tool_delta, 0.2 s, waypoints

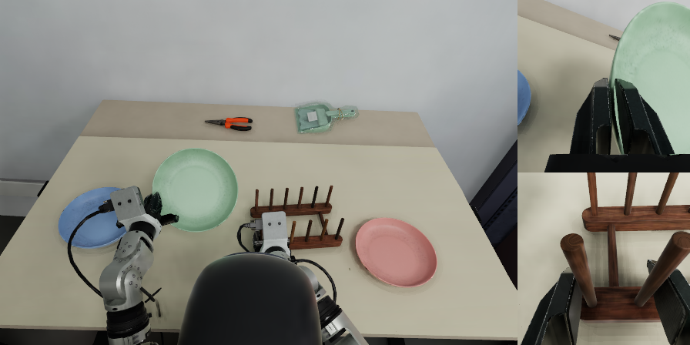R 42 677 461, -10 45 89, 99 1 11, 45. L -206 570 475, -1 17 98, 94 -33 7, 5. Camera 731, 2 72 70, 100 -3 0

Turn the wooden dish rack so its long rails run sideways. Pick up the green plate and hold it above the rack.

R498508505488502504455 L507536509497503501495
